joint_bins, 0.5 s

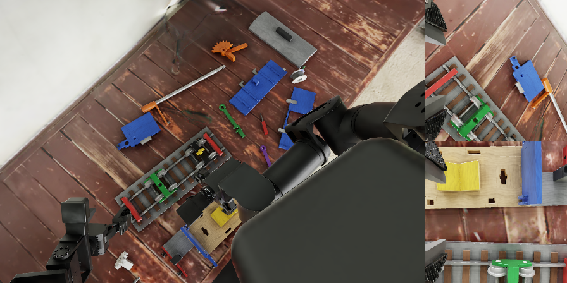R joints -21 -18 79 -114 51 89 68, 227 -2 82, 4 15 -99, 99 -12 3, 78. L joints -27 65 -47 -116 50 48 -8, 414 219 163, 37 -38 -85, -75 -66 -3, 69. Camera 180 48 953, 18 -20 -96, -75 -66 0

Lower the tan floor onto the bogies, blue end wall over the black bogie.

142 159 137 171 200 128 182 240 101 141 107 169 60 63 21 215
